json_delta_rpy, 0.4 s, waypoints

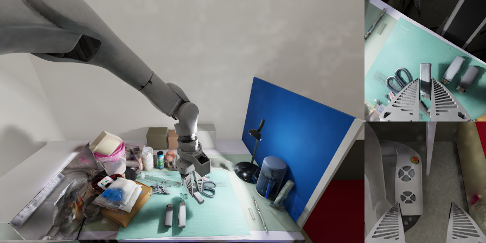R -100 -300 -186, 34 0 -94, 0 -100 0, 119. L 161 -15 62, -8 -11 -99, -52 85 -6, 26. Base. Camera -239 24 574, 89 1 -45, 0 -100 -2

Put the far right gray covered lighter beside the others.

{"right": {"position": {"x": -0.1, "y": 0.2, "z": 0.0}, "rotation": {"roll": 0.1, "pitch": 0.0, "yaw": 0.0}}, "left": {"position": {"x": -50.6, "y": 1.1, "z": -8.5}, "rotation": {"roll": 0.6, "pitch": 0.6, "yaw": -29.2}, "grip": 0.16}, "base": {"forward": -0.1, "left": -0.2, "turn_left": 0.0}}
